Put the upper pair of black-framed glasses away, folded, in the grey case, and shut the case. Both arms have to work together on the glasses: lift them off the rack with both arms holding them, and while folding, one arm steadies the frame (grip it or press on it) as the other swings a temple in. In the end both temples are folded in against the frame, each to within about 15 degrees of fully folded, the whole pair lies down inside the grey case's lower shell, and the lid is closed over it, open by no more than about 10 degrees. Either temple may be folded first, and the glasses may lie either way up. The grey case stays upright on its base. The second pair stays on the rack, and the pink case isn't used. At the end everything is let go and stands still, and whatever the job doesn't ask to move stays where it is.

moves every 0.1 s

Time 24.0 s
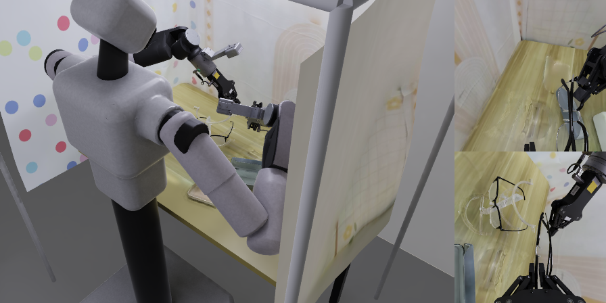C541 R515706530475556579526425561006e517694403 L508713556565574481464508407000e387684569

R501503476 L503507486e502500500
R501506476e490487474 L503508487502500501500
R500506470e482487469 L506509487503498500500
R502510463 L506513479
R499507477 L503509485
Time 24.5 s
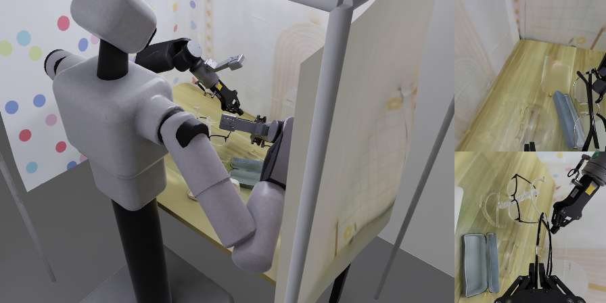C541 R517709516476556579526425561006e509690390 L511717548565574484466510407000e390688567

R500512479 L504509488501499501500
R500516474 L506511486503498500500
R503521469 L507514479502498500500e508509493
R502514481 L503510486e505502498
R505520487500499501495 L504509488502500500500
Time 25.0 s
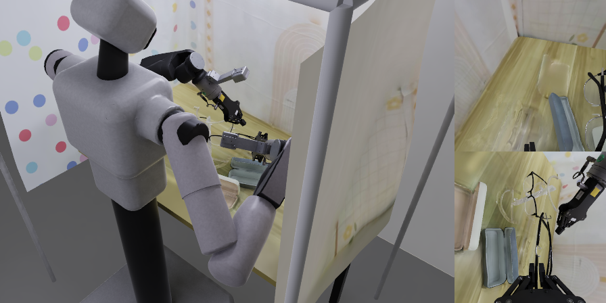C541 R517716505474556579525425561006e498690383 L513723542566575489469514406000e393692564

R505528487501496501495 L507511487503499500500
R507536484499497502495 L507515480502499500500
R504522490 L504510487
R504522498500495502495 L504511489500499501500
R504530503501490502495 L507513490502498500500e509504495
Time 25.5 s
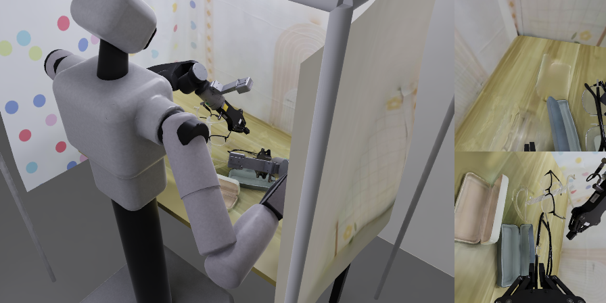C541 R519729501466555577521425563006e498691384 L516728536566575493471517406000e396697560

R508535504501490502495 L507516486502498500500e509504495
R507523504501493501495 L504512490
R506517507500495501495 L505510493
R505516509501494501495 L505511497501499501500
R505516508501495500495 L504511498
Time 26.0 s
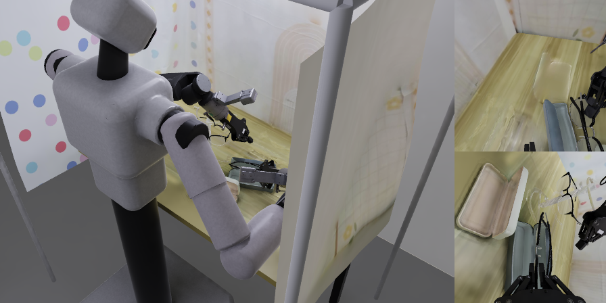C541 R521741503456553572514425564006e506695392 L519733532566575496473519406000e400698558

R505512507501496500495 L504509497501499500500
R502508507501497501495 L503507499e504496504
R503508505500498501495 L502506498e504493506
R502506504500498500495e509499506 L502504503502499501500
R502506504500498500495e509497505 L502504502
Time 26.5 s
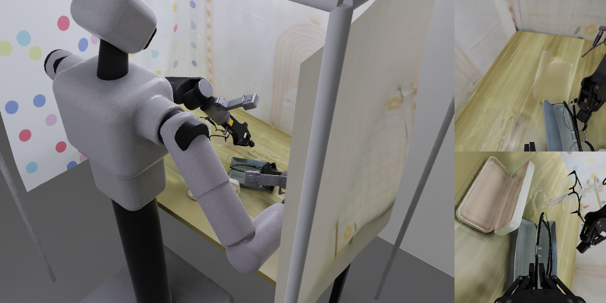C541 R522746505452552570512424564006e509697397 L520736531566575498474520406000e401698558

R502506503500497500495 L502504499
R502506503 L502504500e503494505
R502505503500498500495 L502504500e503493506
R500503502 L501502504
L500501503
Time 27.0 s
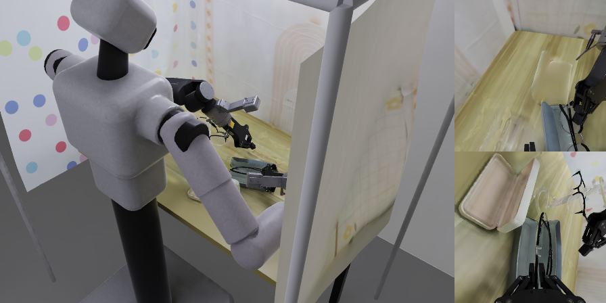C541 R523748506449552569510424565006e511697400 L521738530566575498474520406000e402696559

L500501503
L500500502
L500500502
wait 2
R502508505
R503515509500499500495
R503516510500498500495
R503511508
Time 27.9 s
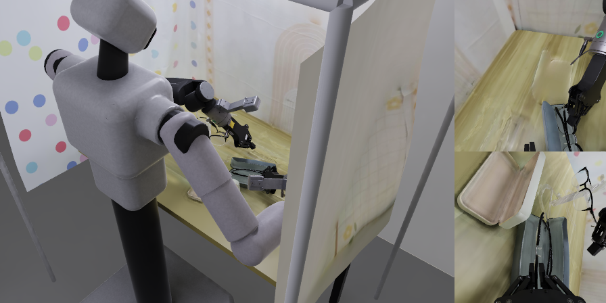C541 R524753509448552567508424565006e511700404 L521738530566575498474520406000e402696559

R503508507
R502507506e505499505
R501507506e506497504
R502507503
R502505503
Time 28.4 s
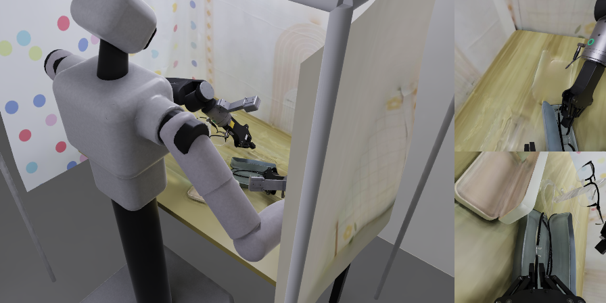C541 R524757511448552567508424565006e513701407 L521738530566575498474520406000e402696559

R502503505
R502503506
R501502505e507495502
R500501503e507494499
R501501499
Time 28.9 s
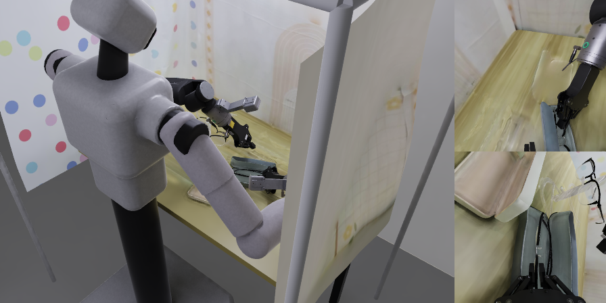C541 R524758513448552568508424565006e514700409 L521738530566575498474520406000e402696559

R502501499
hold
hold
hold
hold
R500500500500500500514
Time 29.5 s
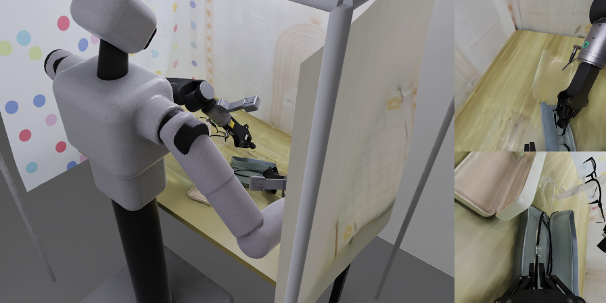C541 R525758513448552568508424565006e515700409 L521738530566575498474520406000e402696559

R500500500500500500506
hold
hold
hold
hold
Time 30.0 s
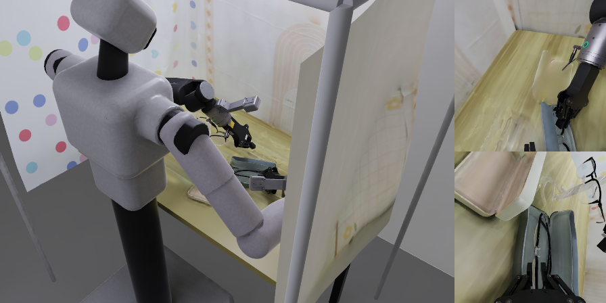C541 R525758513448552568508424565012e515700409 L521738530566575498474520406000e402696559

hold
R499497497
R499494494
R497491492
R496489491
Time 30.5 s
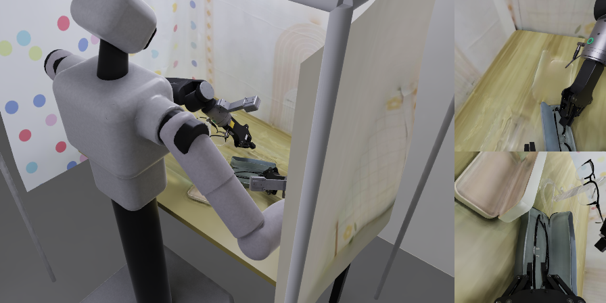C541 R525756511448552568509425565012e515698406 L521738530566575498474520406000e402696559

R495488489e506483483
R495488489e507481483
R493479486
R493468486
R496477491
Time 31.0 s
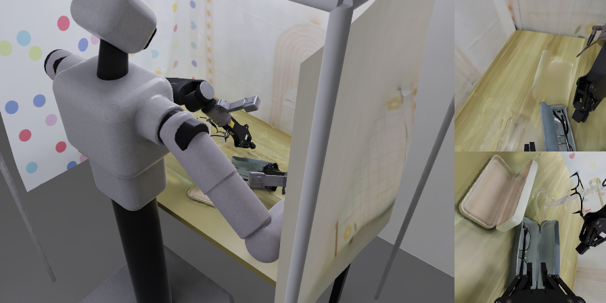C541 R524746505448552568509424565012e518688397 L521738530566575498474520406000e402696559

R496493496
R496499500
R497498501
R497498501
R497498501
R499498501
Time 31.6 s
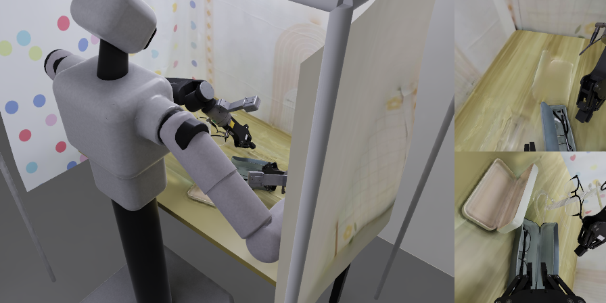C541 R523745505448552567508425565012e519687396 L521738530566575498474520406000e403697558

hold
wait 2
L510511499501498500500
L520523499501497500500
L520526494499498500500
L508516486
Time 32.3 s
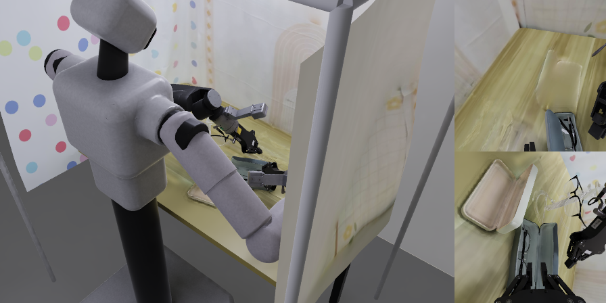C541 R523745505448552568508424565012e519687396 L527744530566575501478521405000e407698555

L498506477
L494503471
L494502471e502505493
L496502480e503500499
L498504484
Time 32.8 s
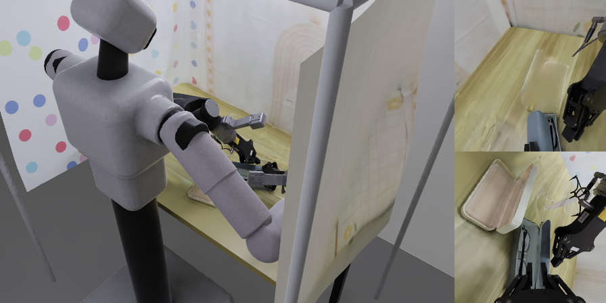C541 R523745505448552568508424565012e519687396 L525746521566575501478521405000e408701552

L498505486
L497507484
L498505487
L499504490e503497502
L499505492e503495504
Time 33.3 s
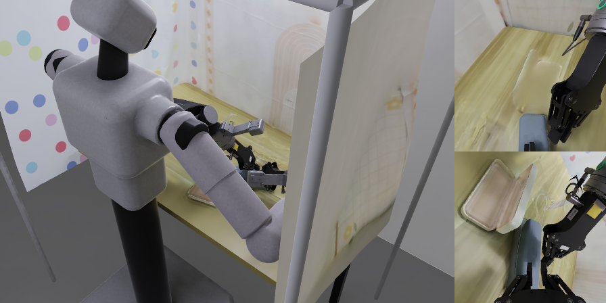C541 R523745505448552568508424565012e519687396 L524749515566575500478520405000e408702550

L499506496
L498507496
L498507495
L499506495
L500503496e503497502
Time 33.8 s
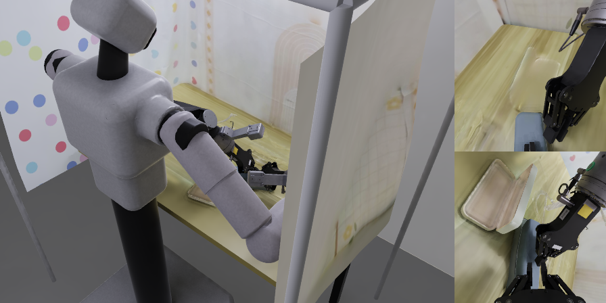C541 R523745505448552568508424565012e519687396 L524752514566575500478520405000e409702550

L500501497e503496503
hold
hold
hold
R506499501500497500528 L497488504500500500514
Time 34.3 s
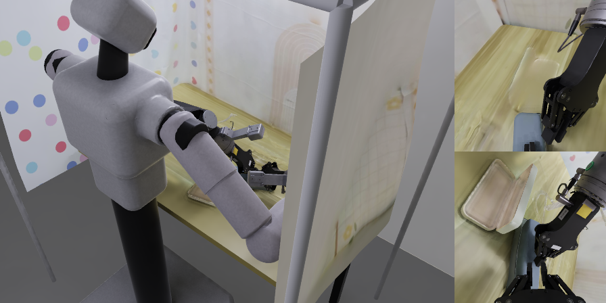C541 R523744505447552567508424565016e519687397 L523751514566575500477520405001e409701551

R511499502500496500528 L496478508500500500510
R514501502500498499519 L499476509500500499508
R511501502500498500505 L499481507500500499530
R509502501499498500500 L498483506500500500530
R510502501499498500500 L498484505500500499520e502487512
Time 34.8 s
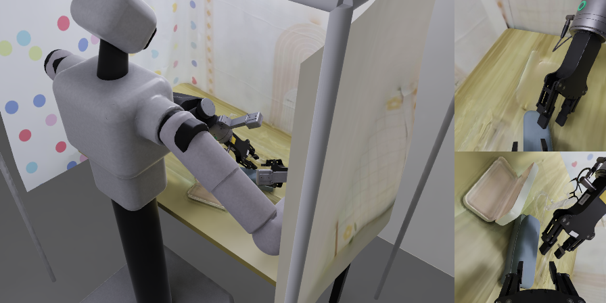C541 R527743506443552564503424565039e523687401 L522742517566575500477520405037e408699554

R508501501 L499486504e502486514
R507502501 L499490505
R505503500500499500500 L499491503
R504503499e506495504 L499493502
R505502500e507493504 L500492502e504488509
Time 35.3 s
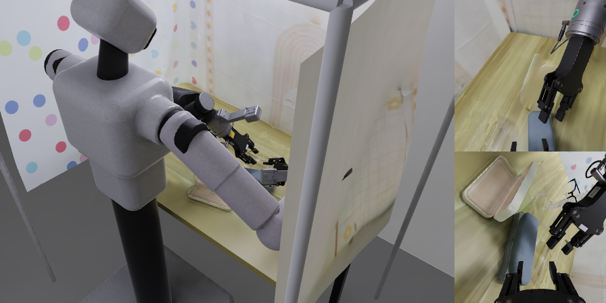C541 R529743507442552563501423564039e525686404 L521738519566575500477520405039e408695558

R506503498498500500500 L499492502e504485511
R506504498 L500492504
R504503498 L500496501
R503503498
R502503498
R502504498
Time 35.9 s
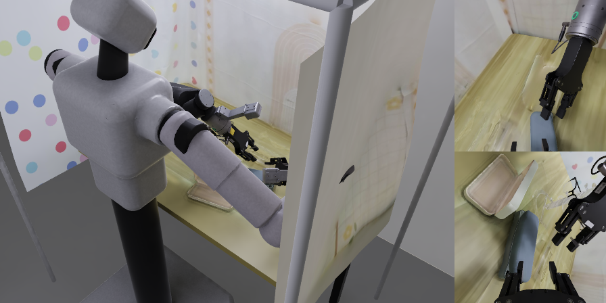C541 R530743506442552562501424565039e526685405 L521736520566575501478521405039e409692561

R502504498
R501502499
hold
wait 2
R498500506497497499500 L498496502
R497499511494495497500 L497493504
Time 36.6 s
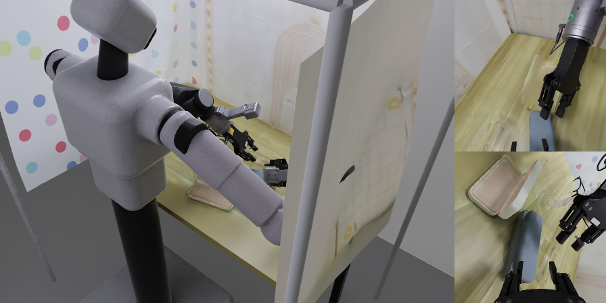C541 R530744507441555559499427568039e527685406 L520736520566575500477521405039e409691561

R498496515494495497500 L499491505
R499495510497497498500 L500494504e503487509
R499496508498498498500 L500495503e504484510
R498498507497498498500 L499495505
R497497508497497499500 L499495503
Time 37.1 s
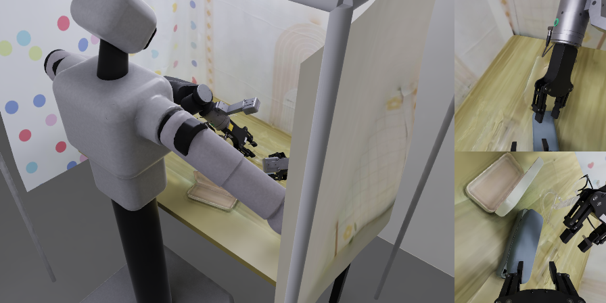C541 R529744511440562551493433574039e531684412 L520733521566575500477521405039e409687564

R496496508497497499500 L499496503
R498498508497498498500 L499496503e502488507
R498498508497498498500 L499495503e503486508
R497497506e507493507 L500496504
R499497504e505493503 L501498502
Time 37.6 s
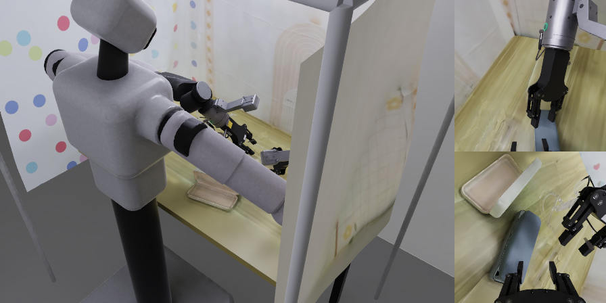C541 R528743514440565547490436576039e533683416 L519731522566575500477521405039e409683566

hold
hold
hold
hold
hold
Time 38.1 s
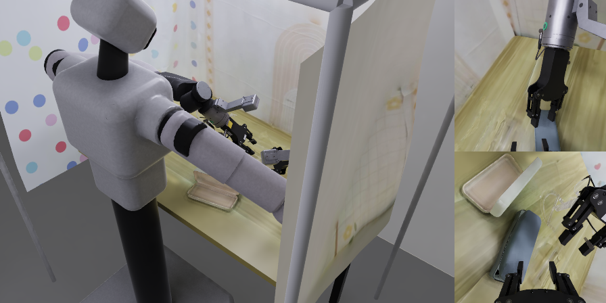C541 R528743514440565546490436576039e533682416 L519731522566575500477521405039e409683567

hold
hold
hold
hold
hold
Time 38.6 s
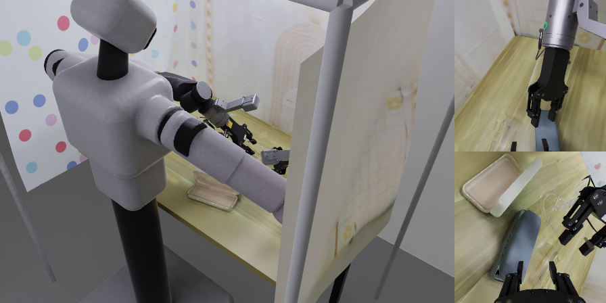C541 R528743514440565546490436576039e533682416 L519731522566575501477521405039e409683567

hold
hold
hold
hold
hold
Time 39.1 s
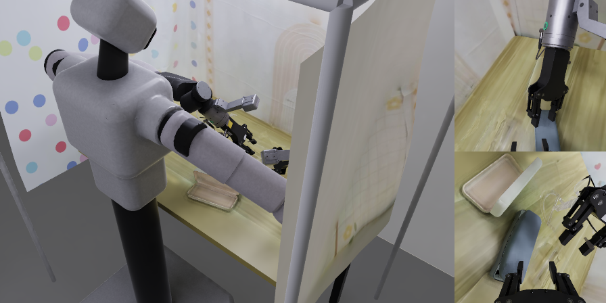C541 R528743514440565546490436576039e533682416 L519731522566575501477521405039e409683567

done
